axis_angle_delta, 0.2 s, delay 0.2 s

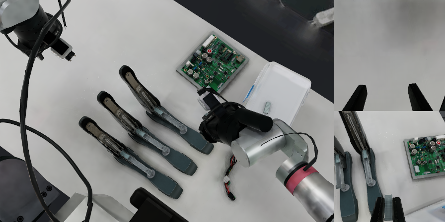R 409 30 149, 15 55 -82, 97 -24 1, 11. L 298 514 210, 0 0 -100, -100 -1 0, 59. Camera 142 -11 1090, 22 16 -96, 58 -81 0

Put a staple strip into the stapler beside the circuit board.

right position: -4.7 7.6 -4.5; rotation: 0.03 0.03 1.00 14.1; gripper: 0.0
left position: 0.0 0.0 0.0; gripper: 6.0
